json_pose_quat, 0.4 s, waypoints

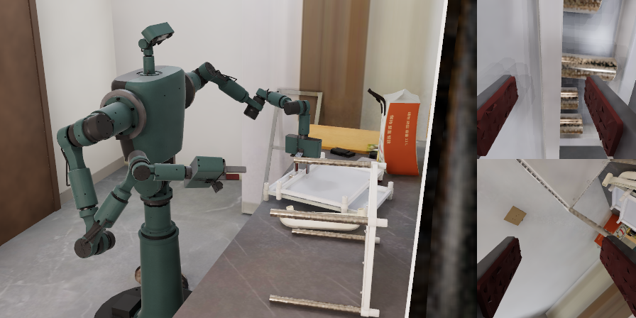R 443 -307 353, 78 61 -14, -54 55 -64, 52. L 453 468 85, 0 -1 -100, -98 20 0, 43. Camera 942 -1676 929, -32 88 -34, 94 34 0
{"right": {"position": [0.443, -0.307, 0.353], "rotation": [0.657, -0.476, 0.585, -0.011], "gripper": 0.052}, "left": {"position": [0.453, 0.468, 0.085], "rotation": [0.005, 0.631, -0.776, 0.005], "gripper": 0.043}}

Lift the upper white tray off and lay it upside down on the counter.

{"left": {"position": [0.452, 0.468, 0.065], "rotation": [0.009, 0.634, -0.773, 0.002], "gripper": 0.000}}
